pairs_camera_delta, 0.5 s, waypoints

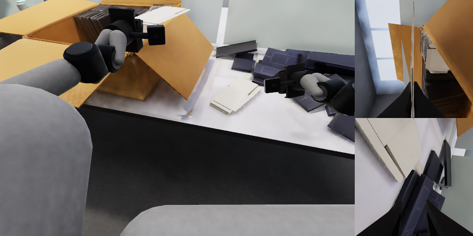R 356 -133 639, -21 -18 96, -16 -96 -22, 28. L -110 -278 510, 28 -65 71, 0 73 68, 2. Base. Camera 471, -1 -70 -72

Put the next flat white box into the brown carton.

R: rotation rx=-0.1 ry=+0.1 rz=+0.0 grip=+1 | L: position x=-151 y=-12 z=+34 rotation rx=-27.4 ry=-14.2 rz=+3.8 grip=-2 | base forward=+0 left=+0 turn_left=+0.0
